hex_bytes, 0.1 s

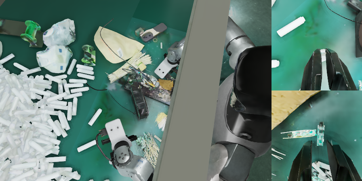R 160 693 340, 2 100 -1, -68 2 73, 18. L -71 609 62, -25 71 66, 94 0 35, 7. Camera 705, 0 95 33, 100 0 0

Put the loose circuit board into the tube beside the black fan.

800800800800800800C35800800800800800800FFF
